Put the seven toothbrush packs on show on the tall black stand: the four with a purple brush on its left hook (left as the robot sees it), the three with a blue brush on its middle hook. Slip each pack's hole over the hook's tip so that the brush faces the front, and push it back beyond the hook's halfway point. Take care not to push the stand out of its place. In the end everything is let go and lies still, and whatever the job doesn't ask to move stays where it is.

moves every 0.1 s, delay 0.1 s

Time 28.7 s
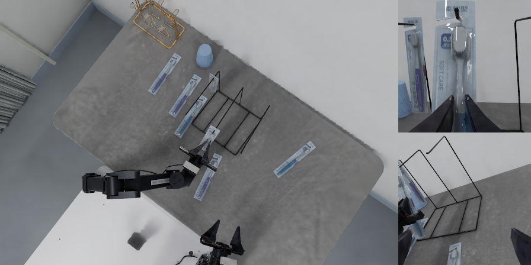C584 R528749192534514593583541463088 L512757270552481583585502447009

L512502520506500497492
L514502522507499497492
L515501523507499497492
L514501524507499497492
L514501523508500497492
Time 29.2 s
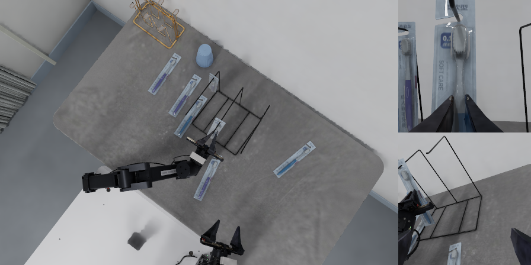C584 R528749192534514593583541463088 L520758281550468581585500448009

L515501523508500497492
L515500523507500497492
L515500523507500497492
L515500523507500497492
L516501522507500498492
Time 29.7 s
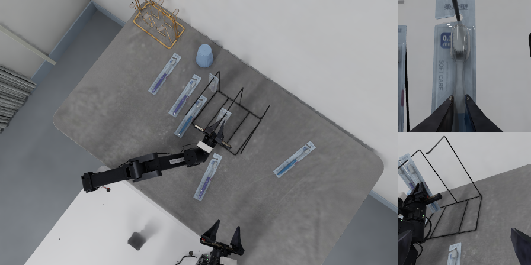C584 R528749192534514593583541463088 L526757292547456577585499447009

L515501520504500500492
L514501519
L513500517
L512502517
L510503513
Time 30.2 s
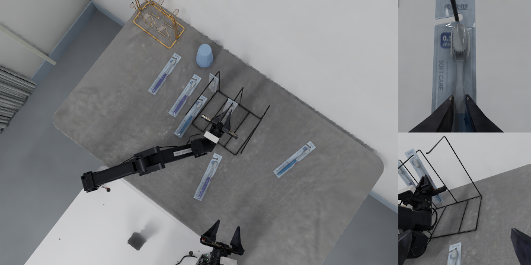C584 R528749192534514593583541463088 L533756301546451574585500448009

L508504510
L504503505
L502503502
L501503501
L501503501
